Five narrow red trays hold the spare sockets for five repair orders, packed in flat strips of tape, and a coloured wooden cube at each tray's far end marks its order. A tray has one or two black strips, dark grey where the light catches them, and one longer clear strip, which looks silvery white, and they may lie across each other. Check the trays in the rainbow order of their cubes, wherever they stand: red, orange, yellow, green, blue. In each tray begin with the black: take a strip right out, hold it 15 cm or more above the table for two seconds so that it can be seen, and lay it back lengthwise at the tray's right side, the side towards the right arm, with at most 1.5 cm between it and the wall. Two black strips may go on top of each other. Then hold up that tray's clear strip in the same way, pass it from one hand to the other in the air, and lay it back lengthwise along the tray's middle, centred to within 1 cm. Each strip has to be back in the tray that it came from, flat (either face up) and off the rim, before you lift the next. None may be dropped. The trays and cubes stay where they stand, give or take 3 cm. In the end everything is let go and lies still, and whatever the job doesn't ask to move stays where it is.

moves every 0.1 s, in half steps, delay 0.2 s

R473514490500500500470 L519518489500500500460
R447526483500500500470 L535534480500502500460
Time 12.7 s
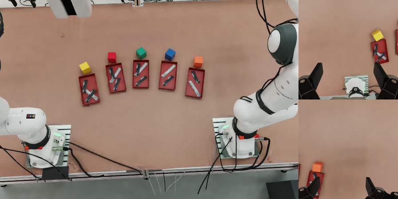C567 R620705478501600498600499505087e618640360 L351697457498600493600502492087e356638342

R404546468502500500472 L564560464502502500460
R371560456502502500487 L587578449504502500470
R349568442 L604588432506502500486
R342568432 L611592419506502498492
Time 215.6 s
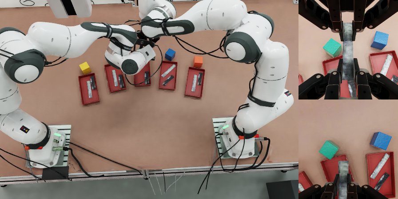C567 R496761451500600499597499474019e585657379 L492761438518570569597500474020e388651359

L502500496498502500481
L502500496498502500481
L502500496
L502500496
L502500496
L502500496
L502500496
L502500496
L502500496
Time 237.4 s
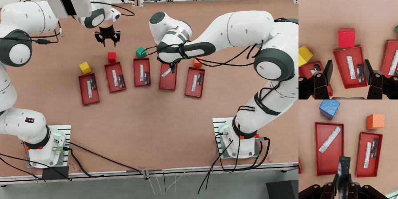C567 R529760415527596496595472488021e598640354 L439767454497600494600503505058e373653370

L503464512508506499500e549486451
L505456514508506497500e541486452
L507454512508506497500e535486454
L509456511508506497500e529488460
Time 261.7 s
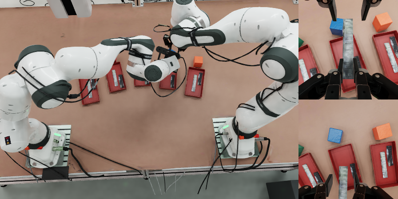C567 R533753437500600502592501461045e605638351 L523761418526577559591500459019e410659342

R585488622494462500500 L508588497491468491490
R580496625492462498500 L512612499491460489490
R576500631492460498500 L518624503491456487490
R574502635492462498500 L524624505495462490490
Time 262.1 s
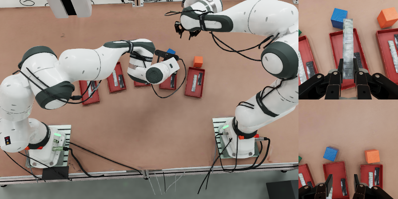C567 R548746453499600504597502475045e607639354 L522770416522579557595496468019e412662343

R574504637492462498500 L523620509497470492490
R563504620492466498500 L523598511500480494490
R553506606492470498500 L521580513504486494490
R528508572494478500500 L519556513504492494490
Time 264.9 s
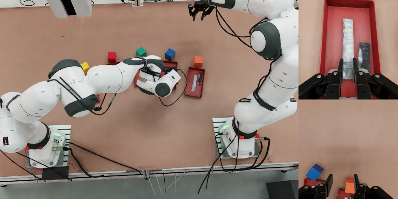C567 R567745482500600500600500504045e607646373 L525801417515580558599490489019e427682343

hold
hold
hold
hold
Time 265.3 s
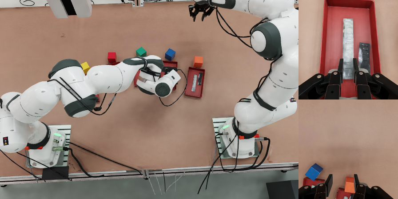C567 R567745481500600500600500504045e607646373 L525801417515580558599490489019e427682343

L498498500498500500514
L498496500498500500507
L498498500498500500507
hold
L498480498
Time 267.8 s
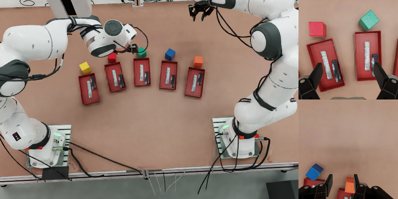C567 R567745482500600500600500504045e607646373 L458754435502595530600498500087e378641342

L379442514478496503500
L401452508480496501500
L422460505482498499500
L458476495486500497500
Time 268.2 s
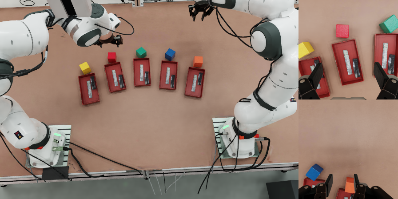C567 R567745482500600500600500504045e607646373 L441747439498597524600501503087e370638339

L485488491488502495500
L503496488490502495500
L509500489492502496500
L509498489492502496500
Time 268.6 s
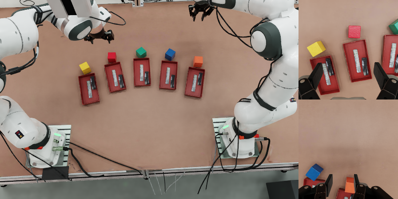C567 R567745482500600500600500504045e607646373 L432743441497598520600502504087e366637336

L511498491492500496500
L508496493494500498500
L506494496
L506494500
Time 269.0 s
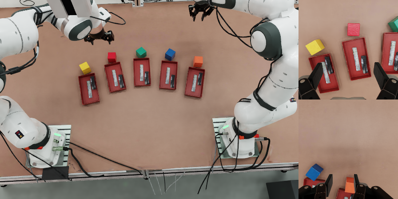C567 R567745482500600500600500504045e607646373 L432743439498598518600501504087e366637336

L506494502
L504496502
L504498502
hold
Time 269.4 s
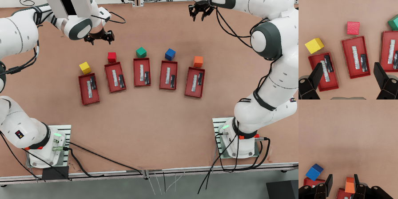C567 R567745482500600500600500504045e607646373 L433743439499599517600501504087e366637336

hold
hold
hold
hold
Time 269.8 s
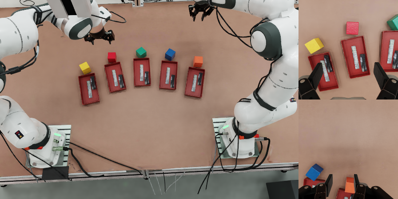C567 R567745482500600500600500504045e607646373 L433742439499599517600501504087e366637336

hold
hold
hold
hold
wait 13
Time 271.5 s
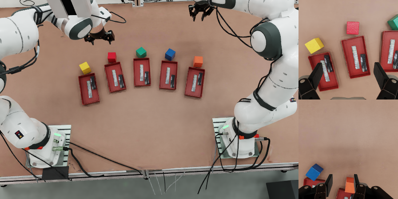C567 R567745482500600500600500504045e607646373 L433743439499599517600501504087e366637337

hold
hold
hold
hold
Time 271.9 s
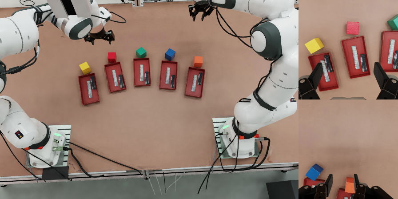C567 R567745482500600500600500504045e607646373 L433743439499599517600501504087e366637337

done
